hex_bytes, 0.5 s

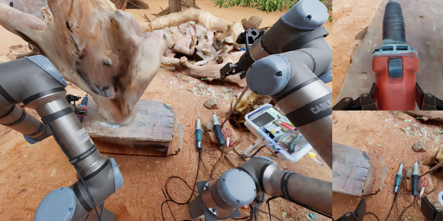R 303 346 515, -6 88 47, 99 -1 14, 88. L -579 842 680, -6 87 49, 99 0 12, 61. Camera 891, 5 74 67, 100 -6 0

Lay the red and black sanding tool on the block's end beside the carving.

8008008008008008000007B88048838018037F0001
